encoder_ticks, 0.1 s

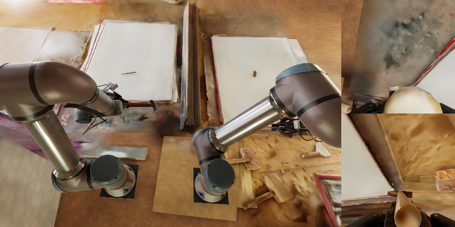R joints 14 -55 95 -86 -69 -160, 326 -595 148, 19 72 -66, -97 25 -1, 21. L joints 100 -70 138 -170 -129 70, 436 259 156, 27 -59 -76, 91 43 -1, 26. Camera -179 -40 1082, 52 3 -85, 5 -100 0
2207,1421,3132,1069,1260,229,21,3181,1253,3615,109,585,2848,26

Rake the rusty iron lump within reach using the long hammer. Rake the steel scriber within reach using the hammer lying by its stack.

2205,1469,3101,1070,1193,168,0,3199,1319,3630,87,558,2953,0
